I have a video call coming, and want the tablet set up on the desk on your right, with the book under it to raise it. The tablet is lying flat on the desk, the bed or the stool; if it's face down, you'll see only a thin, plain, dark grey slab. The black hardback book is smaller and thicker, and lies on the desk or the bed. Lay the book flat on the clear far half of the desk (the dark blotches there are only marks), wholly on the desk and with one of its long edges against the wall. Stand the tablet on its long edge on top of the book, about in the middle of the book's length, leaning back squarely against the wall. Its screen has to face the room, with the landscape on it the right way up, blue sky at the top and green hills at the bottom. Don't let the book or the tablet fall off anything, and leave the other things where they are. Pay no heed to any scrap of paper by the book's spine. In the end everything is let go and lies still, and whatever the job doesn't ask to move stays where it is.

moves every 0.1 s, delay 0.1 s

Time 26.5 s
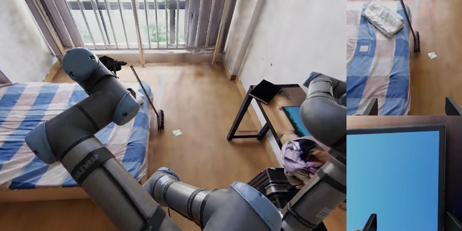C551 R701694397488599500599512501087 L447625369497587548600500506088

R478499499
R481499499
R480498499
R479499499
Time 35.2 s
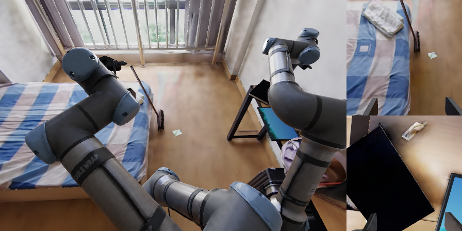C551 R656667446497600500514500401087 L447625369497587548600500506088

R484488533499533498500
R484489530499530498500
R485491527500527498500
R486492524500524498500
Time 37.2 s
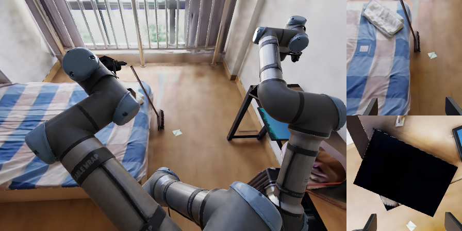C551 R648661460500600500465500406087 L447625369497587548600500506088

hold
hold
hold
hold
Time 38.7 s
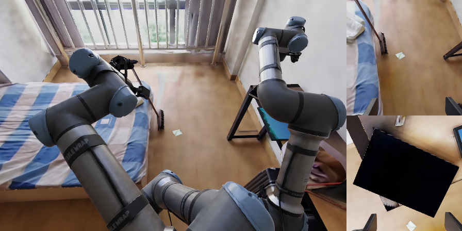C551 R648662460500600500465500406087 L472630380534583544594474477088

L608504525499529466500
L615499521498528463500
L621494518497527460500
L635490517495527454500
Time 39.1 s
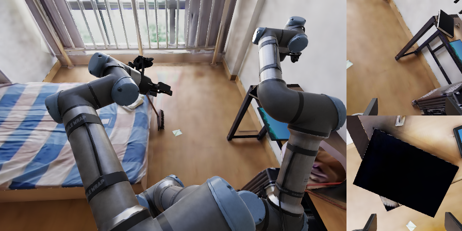C551 R648661460500600500465500406087 L500631386568567530572447455088

L608491513495521463500
L613490512493519461500
L616491512490516460500
L626494514486513458500
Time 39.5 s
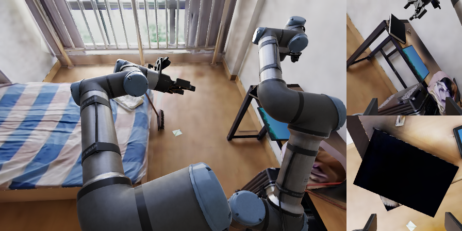C551 R648661460500600500465500406087 L529629390590541512541425447088

L633501516483510457500
L603504513485506468500
L603514514483502471500
L603527514480499475500
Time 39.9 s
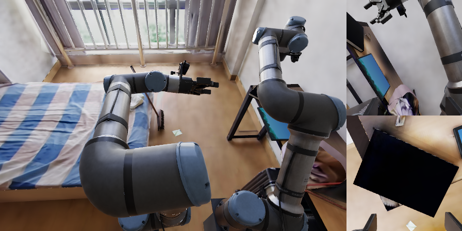C551 R648661460500600500465500406087 L558629393599510501509411456088

L611541514478496478500
L616557511475493481500
L590550508481494488500
L587562503481492493500
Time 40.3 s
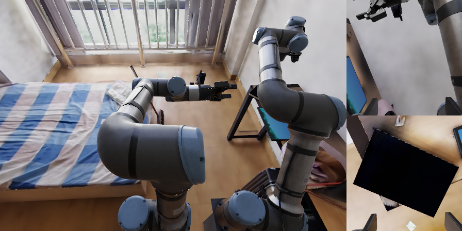C551 R648661460500600500465500406087 L583638396600492504493404473088

L583571498481492497500
L584581493481491500500
L581588488482491503500
L573589483484491506500
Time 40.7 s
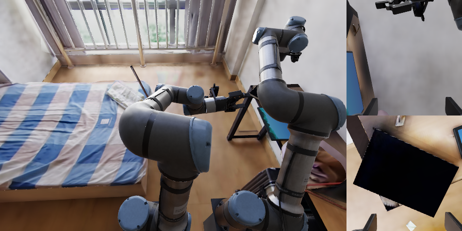C551 R648661460500600500465500406087 L603654396599490512492401487088

L562582481486492507500
L549570481489494508500
L535553485492496506500
L522535490495497504500
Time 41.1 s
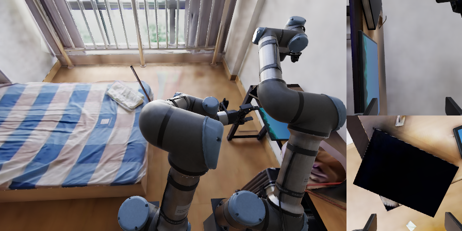C551 R648661460500600500465500406087 L617673391598497519498400498088

L512521494498498503500
L506511497
L503505498
L502503499
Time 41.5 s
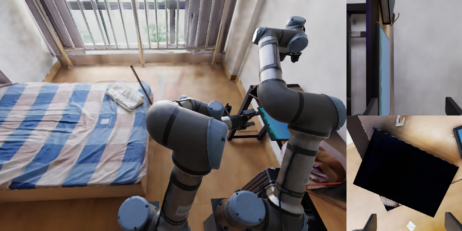C551 R648661460500600500465500406087 L620678390598500520500400500088

hold
hold
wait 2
L513508504
L541527512
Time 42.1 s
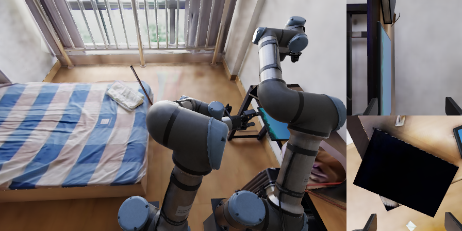C551 R648661460500600500465500406087 L621678390598500520500400500088

L569547516
L577553515
L562544510
L542530506
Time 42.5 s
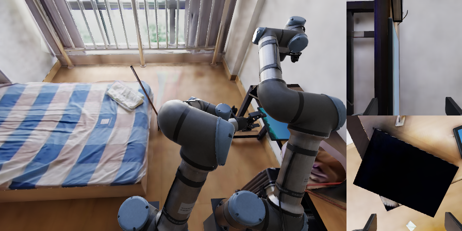C551 R648661460500600500465500406087 L635688393598500520500400500088

L523517502
L511508501
L505503501
L502501500
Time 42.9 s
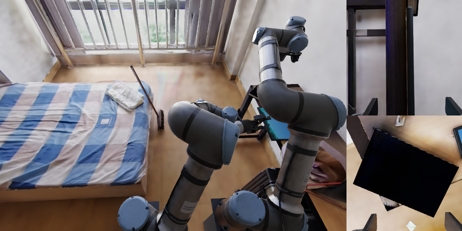C551 R648661460500600500465500406087 L641692394598500520500400500088

hold
hold
hold
L500500500500500500460
L500500500500500500460
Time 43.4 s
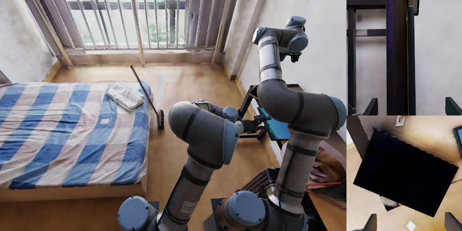C551 R648661460500600500465500406087 L641692394598500520500400500088

L500500500500500500460
hold
L500500500500500500460
L500499500500500500460
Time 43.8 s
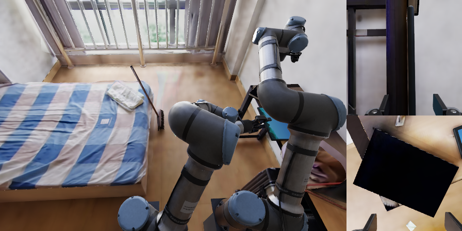C551 R648661460500600500465500406087 L641692394598500520500400500047

L500499500500500500460
L500499500500500500460
L500499500500500500461
L500499500500500500475
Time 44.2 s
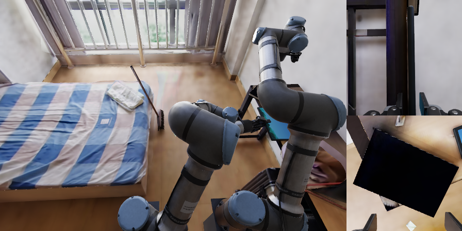C551 R648661460500600500465500406087 L641692394598500520500400500012

L500499500500500500489
L500499500500500500491
L500495500500500500491
L500492500500500500491
L498487500
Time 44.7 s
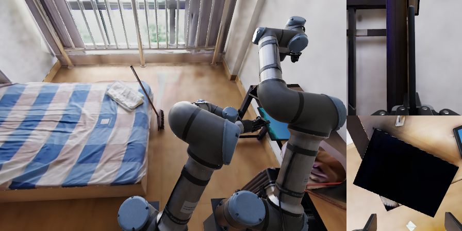C551 R648661460500600500465500406087 L641692394598501520501400500009

L495482500
L493479500
L489478501
L487478500
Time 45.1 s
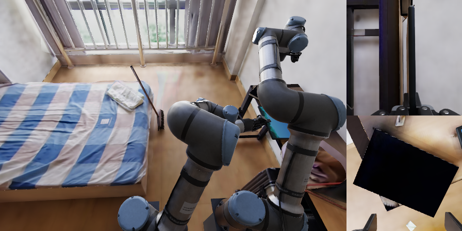C551 R648661460500600500465500406087 L640688394598501520501400500009

L485478500
L487482500
L490487500
L494492500
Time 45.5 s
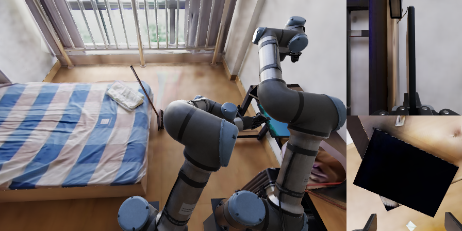C551 R648661460500600500465500406087 L637683394598501520501400500009

L496495500
L498497500
L499498500
hold
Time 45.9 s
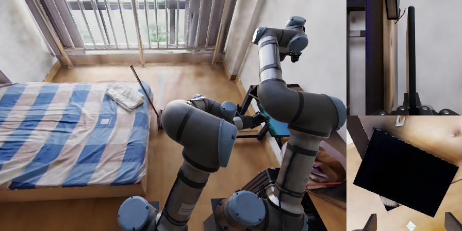C551 R648661460500600500465500406087 L636682394598501520501400500009

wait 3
L499501502500500499491
L496501505499499498491
L493502509499497496491
L488504515498496493491
L483505520497494491491
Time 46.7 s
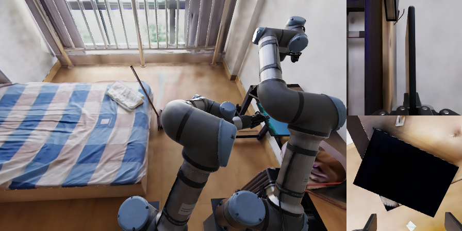C551 R648661460500600500465500406087 L635682395598498521498400500009

L477505524496493488491
L470505527495492485491
L464503528495491483491
L458500527495491481491
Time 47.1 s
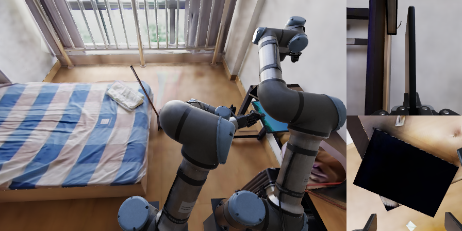C551 R648661460500600500465500406087 L630683401596489527488401503009

L453497524495492479491
L448494520495493477491
L444490515495494475491
L441486510496495475491
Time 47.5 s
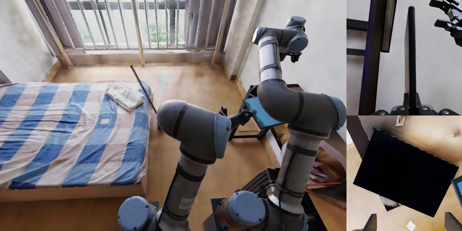C551 R648661460500600500465500406087 L618682406590474534470405505009

L439483504496497474491
L438480498497498475491
L439478492498500475491
L441477487499501477491
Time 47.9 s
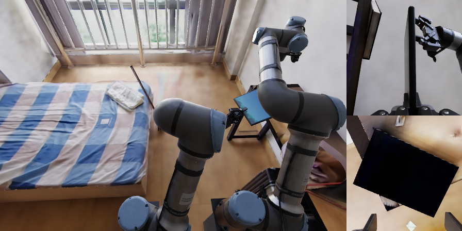C551 R648661460500600500465500406087 L604677407582456538451413507009

L445478484499502479491
L450479482500503481491
L457482483500503484491
L465485484500503487491
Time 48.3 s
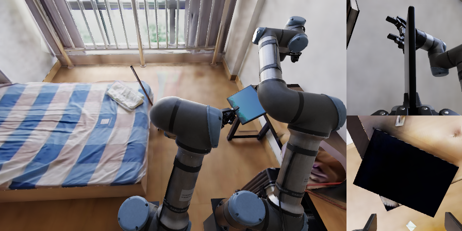C551 R648661460500600500465500406087 L591671404574443536437423508009

L474489488500502491491
L483493492500501494491
L490497496500500496491
L495499498
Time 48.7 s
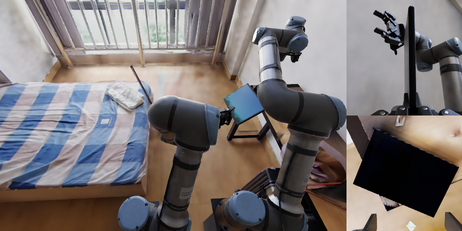C551 R648661460500600500465500406087 L585668401570438535431428509009

L498501500
L499501500
hold
hold
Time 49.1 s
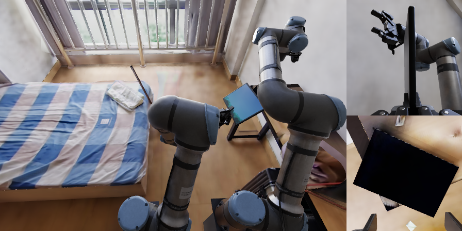C551 R648661460500600500465500406087 L585669401569437535430429509009

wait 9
R499505503500503500500
R495519511500510500500
R490538521499520500500
R484557530499529500500
R480569535499535500500
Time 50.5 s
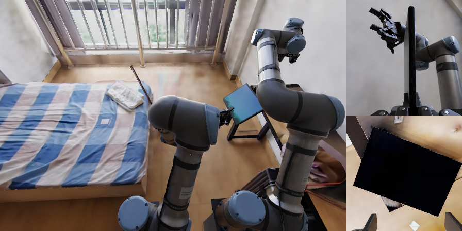C551 R647667463500600500456500410087 L585669401569437535430429509009

R479571535500536500500
R482561529500531500500
R487543520500522500500
R492527511500513500500
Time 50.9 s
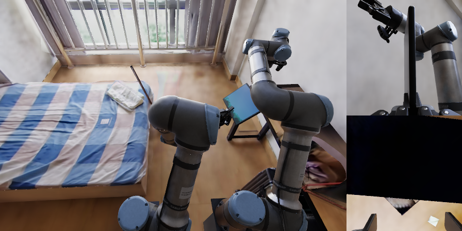C551 R642682471500600500433500426087 L585669401569437535430429509009

R495515506500507500500
R497508502500503500500
R498504501
R499502500
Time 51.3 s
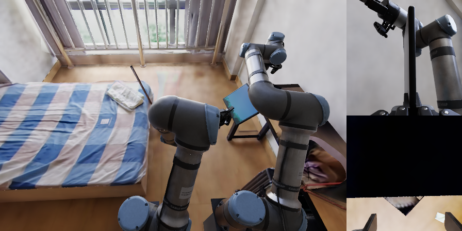C551 R641685472500600500429500430087 L585669401569437535430429509009

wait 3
R500503500
R500504500
R501509499
R502514498
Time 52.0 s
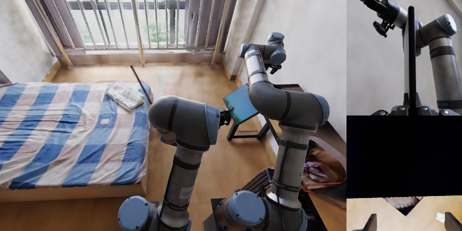C551 R641686472500600500428500430087 L585669401569437535430429509009

R502519497
R503521497
R507519493
R510515490
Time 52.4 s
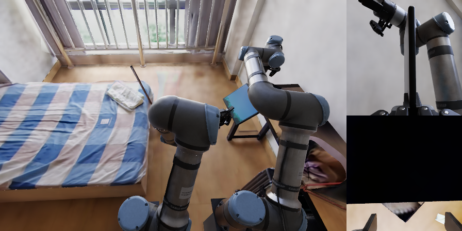C551 R642691472500600500428500430087 L585669401569437535430429509009

R510510490
R512504488
R514501486
R515499484
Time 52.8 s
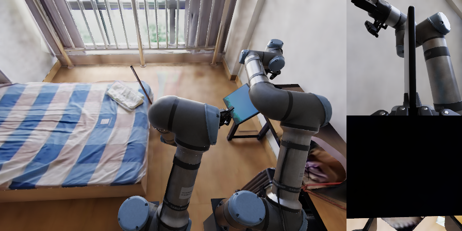C551 R644694469500600500428500430087 L585669401569437535430429509009

R514498486
R515497485
R515497485
R517497484
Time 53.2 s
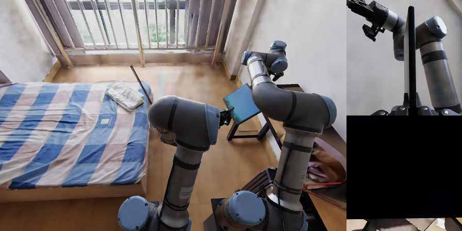C551 R647694466500600500428500430087 L585669401569437535430429509009

R515497486
R515497485
R516497484
R516497483
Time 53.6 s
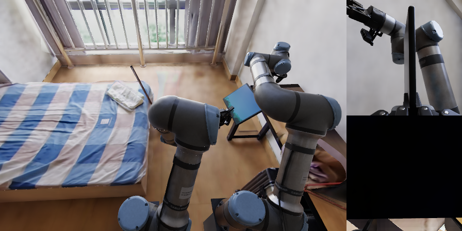C551 R651694462500600500428500430087 L585669401569437535430429509009

R515497485
R515497485
R516497484500501500500
R517497483
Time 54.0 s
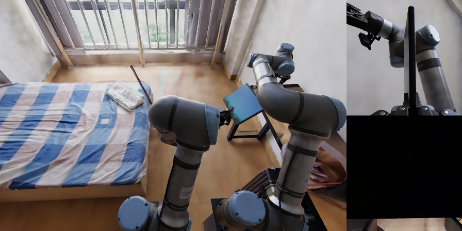C551 R654694459500600500428500430087 L585669401569437535430429509009

R515497485
R515497485
R515497485
R516497484
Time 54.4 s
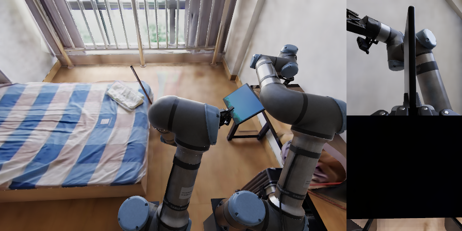C551 R657694455500600499428499431087 L585669401569437535430429509009

R514497485
R513497484500498500500
R512497482501496500500
R512497480501493500500
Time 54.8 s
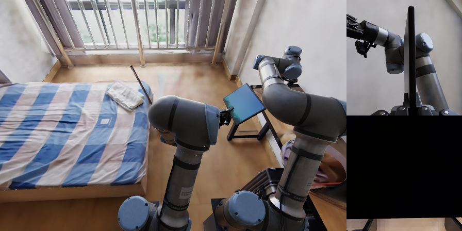C551 R661694451500600499428499430087 L585669401569437535430429509009

R510497482501493500500
R510497481500492500500
R509497481500491500500
R510497479500490500500
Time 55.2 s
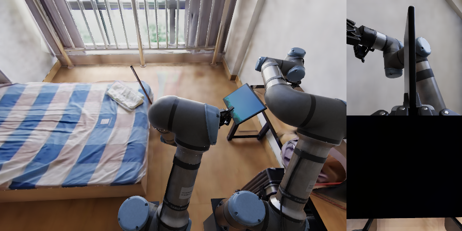C551 R663694447499600500433499426087 L585669401569437535430429509009

R509497482500491499500
R509497481501490499500
R510498481501490499500
R511498480501489500500
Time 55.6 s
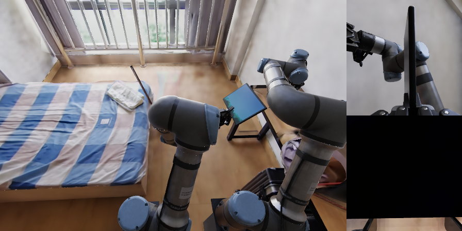C551 R665694442500600500439500421087 L585669401569437535430429509009

R510498482500490500500
R511497482500490500500
R512497482500490500500
R513497481500489500500
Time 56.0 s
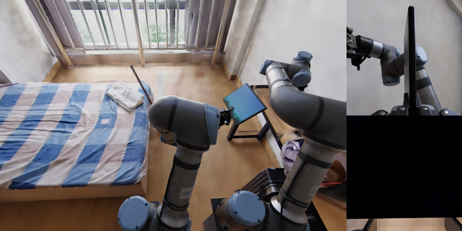C551 R667694438500600500446499416087 L585669401569437535430429509009

R511497483500491500500
R512497483500490500500
R513497482501490500500
R514497481501489500500
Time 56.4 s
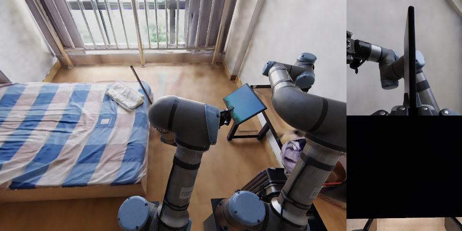C551 R670694434500600499453499412087 L585669401569437535430429509009

R513498484501490500500
R514498484501490500500
R514498484500490500500
R516498483500489500500
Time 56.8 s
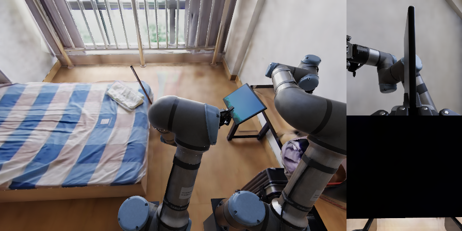C551 R673694430500600500461500408087 L585669401569437535430429509009

R514497485500491500500
R515497485500490500500
R516497484500490499500
R517497484500489499500
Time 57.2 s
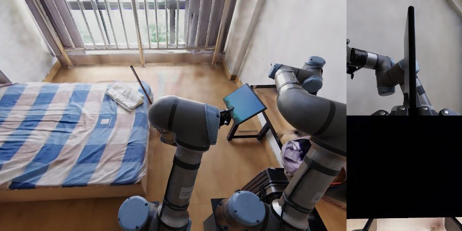C551 R676694426499600499469499405087 L585669401569437535430429509009

R515498486500490499500
R516497486501490500500
R517498486501490500500
R518497485501489500500
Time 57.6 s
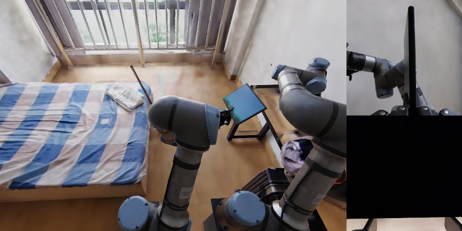C551 R680694423500600499477499403087 L585669401569437535430429509009

R516497487501490500500
R517497487500490500500
R517497488500490500500
R517498488500490500500
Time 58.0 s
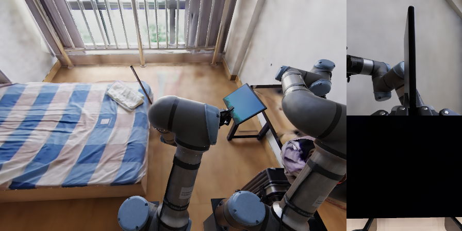C551 R684694420500600500486500401087 L585669401569437535430429509009

R517498489500491500500
R514498492500493500500
R513499493500494500500
R513499494500494500500
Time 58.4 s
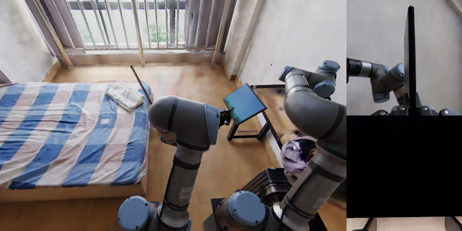C551 R687694417500600500493500400087 L585669401569437535430429509009

R512499494500494500500
R512499494500494500500
R512499494500494500500
R511499494500494500500
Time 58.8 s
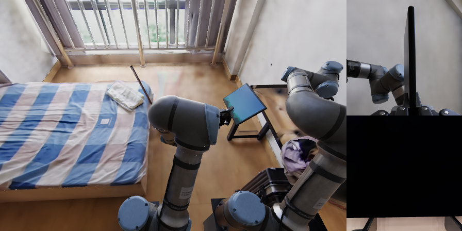C551 R690694416500600500498500400087 L585669401569437535430429509009

R510499495500495500500
R508499496500496500500
R508499497
R507499498
